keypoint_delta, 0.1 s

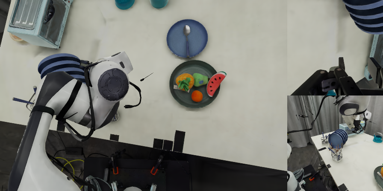R -278 627 198, -47 80 38, -81 -55 18, 41. Camera 926, -15 98 12, 99 15 0

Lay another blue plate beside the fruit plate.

R461490490484491507496490506
